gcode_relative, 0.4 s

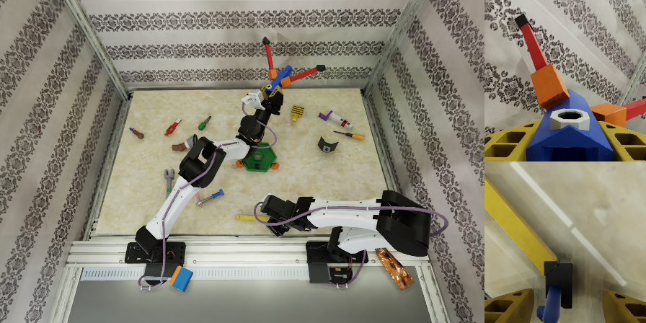R 108 -120 22, 24 18 -96, 70 -71 4, 49. L 538 -108 233, 81 -39 43, -57 -69 45, 38. Camera -173 -11 966, 49 2 -87, 0 -100 -2

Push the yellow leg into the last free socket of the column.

T1 G91 G1 X-0.1 Y-0.3 Z0.1 A0.1 B-0.1 C0.0 S49.6
T2 G91 G1 X0.3 Y-0.2 Z-0.7 A0.1 B0.2 C0.0 S0.0
